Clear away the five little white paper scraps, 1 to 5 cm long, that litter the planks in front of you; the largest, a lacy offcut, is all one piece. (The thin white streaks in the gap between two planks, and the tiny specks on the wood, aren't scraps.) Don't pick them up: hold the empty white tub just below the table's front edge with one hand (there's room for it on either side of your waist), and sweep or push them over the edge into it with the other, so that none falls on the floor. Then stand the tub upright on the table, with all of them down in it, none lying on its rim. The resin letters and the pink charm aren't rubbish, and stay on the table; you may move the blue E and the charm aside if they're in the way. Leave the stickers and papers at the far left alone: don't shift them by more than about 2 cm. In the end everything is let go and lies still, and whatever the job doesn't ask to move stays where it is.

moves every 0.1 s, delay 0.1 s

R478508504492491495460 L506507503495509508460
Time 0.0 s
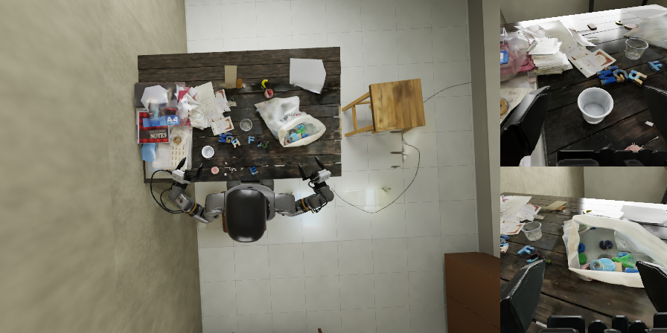C590 R569670263462526589592504538082e554678198 L431672262536529589593496464082e444677190

R456515507485483490460 L512515507491517516460
R441521508480477486460 L516521508487523522468
R438522508479476486460e531482504 L516523508487523523487
R438523508478476486464e540480522 L516523507486524523500
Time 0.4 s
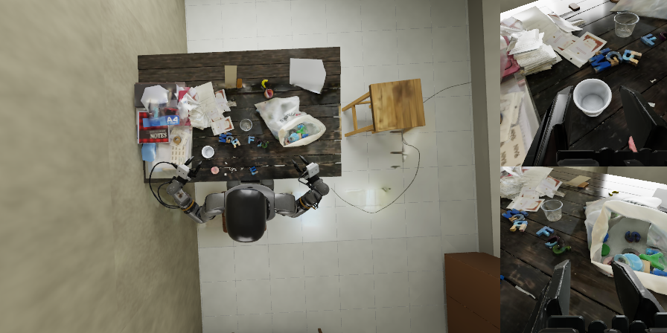C590 R555675265450545574583501555028e558676200 L436677265546545576583508445039e437673192

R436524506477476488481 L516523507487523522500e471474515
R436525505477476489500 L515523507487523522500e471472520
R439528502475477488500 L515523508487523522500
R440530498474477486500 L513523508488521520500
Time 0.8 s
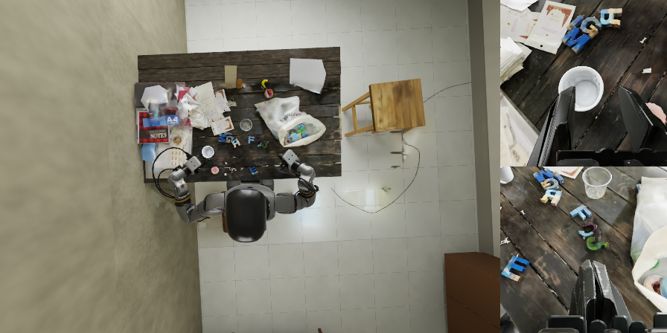C590 R530681270442570541560503580000e570667221 L443686268549573548555517418037e426663200

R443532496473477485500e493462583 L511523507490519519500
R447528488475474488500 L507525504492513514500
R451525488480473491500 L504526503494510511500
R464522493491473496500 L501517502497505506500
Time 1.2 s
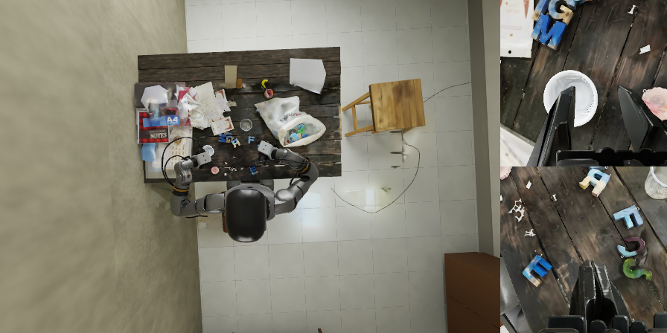C590 R512688270447584508537514592000e568658246 L447693269542585531536516408037e421658208

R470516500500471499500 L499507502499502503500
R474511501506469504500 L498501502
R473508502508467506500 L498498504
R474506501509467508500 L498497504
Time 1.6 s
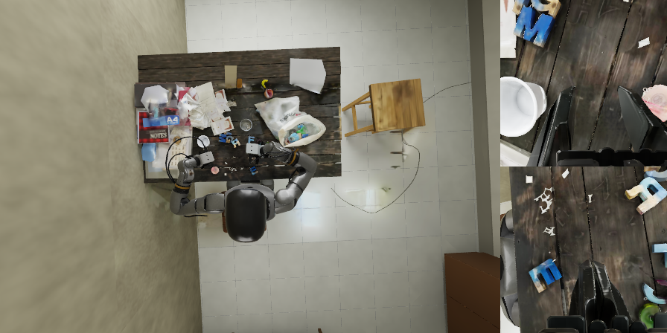C590 R500695267448584484497518598000e562653255 L448697269541587527532513406037e421657210

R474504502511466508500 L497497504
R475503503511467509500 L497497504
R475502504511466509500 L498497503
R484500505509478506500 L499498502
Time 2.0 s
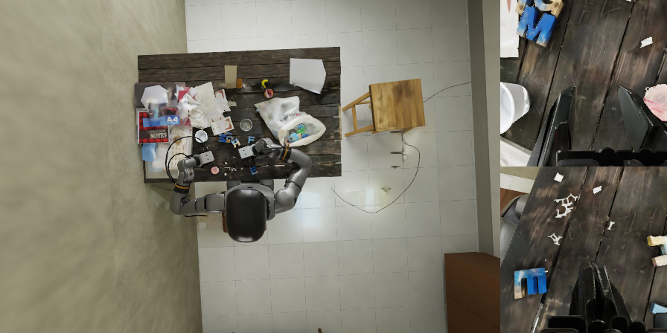C590 R491698266449580469457507590000e557653258 L448697270540587528532515407037e421657210

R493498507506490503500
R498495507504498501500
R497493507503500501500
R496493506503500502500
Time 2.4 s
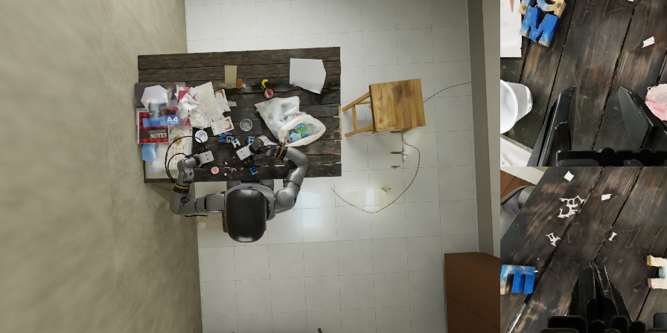C590 R490699266450580467449504586000e554654259 L447696270540587528532515407037e421657210

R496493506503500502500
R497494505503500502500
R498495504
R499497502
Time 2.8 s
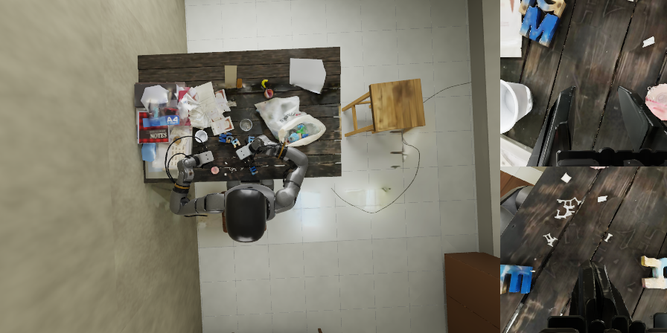C590 R490698267450580468449502586000e554653260 L447696270540587528532515407037e421657210

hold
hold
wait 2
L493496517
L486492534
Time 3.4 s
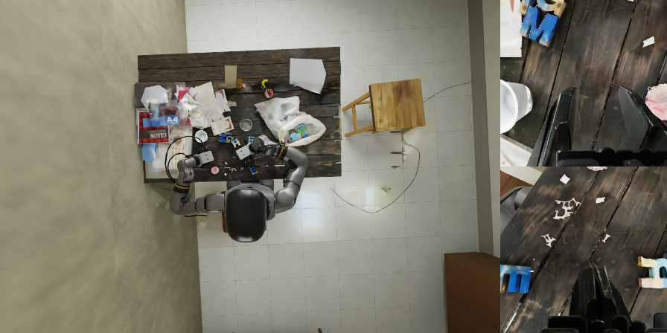C590 R490697267449580469449501586000e554653260 L447696271540587529532516407037e421657212

L482496540
L483505535495499498500
L483512531495499499500
L482516530495500500500
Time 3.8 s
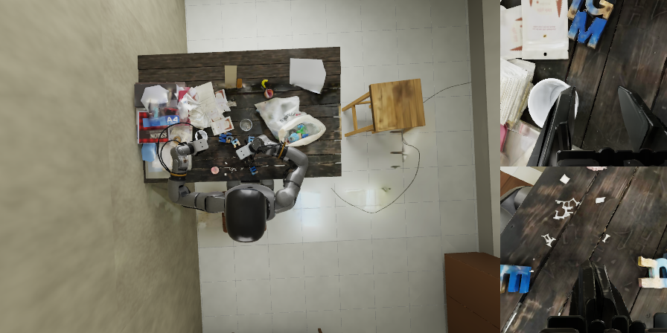C590 R490697267449580469449501586000e554653260 L442692287540586532532519407037e421656224

L487515516495500501500
L493511504496500501500
L498506497
L501502499
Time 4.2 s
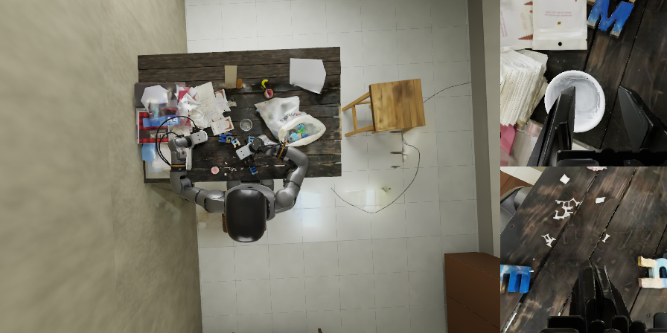C590 R490697267449580469449501586000e554653260 L438695293539587528532516407037e423658232

L501502499
hold
hold
hold
